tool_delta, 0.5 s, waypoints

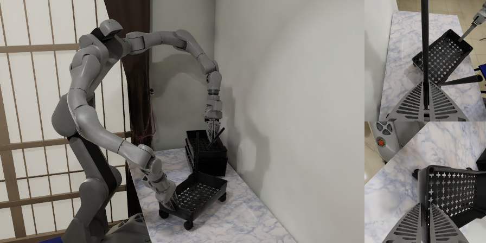R -39 959 1478, 28 86 42, 49 -51 71, 18. L 162 771 1825, -3 90 -44, -97 -13 -20, 9. Camera 1061, 0 34 94, 100 0 0

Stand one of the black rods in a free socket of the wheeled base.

R500500500500500500497 L671564581503537481491
